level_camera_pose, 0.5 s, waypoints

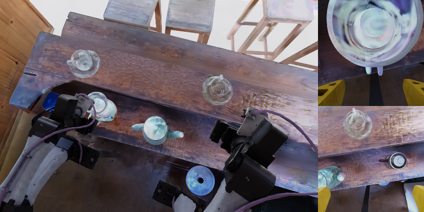R 230 656 70, 21 87 44, 92 -2 -39, 94. L -302 905 162, 16 94 31, 90 -1 -44, 67. Camera 1121, 0 97 23, 100 0 0
R557664267521587544592498461094 L424726291516594531590499456067

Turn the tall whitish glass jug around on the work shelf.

L426741292516593532590500456066
